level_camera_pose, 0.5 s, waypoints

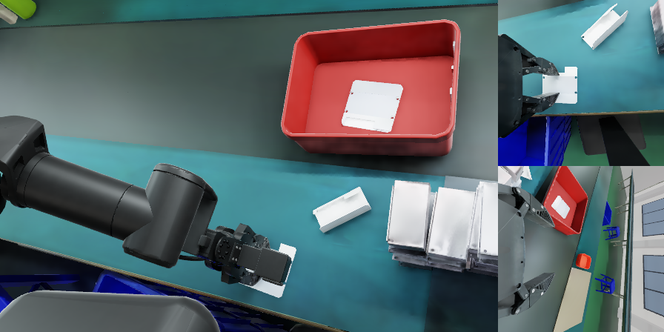R 173 647 314, -11 59 80, 99 1 13, 108. L -359 842 141, -1 100 0, -34 0 -94, 46. Camera 854, -39 85 35, 91 41 0
R543662329489559580599501513108 L410710285499600500466500406046

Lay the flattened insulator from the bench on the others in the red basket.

L413709284500600500542500409081
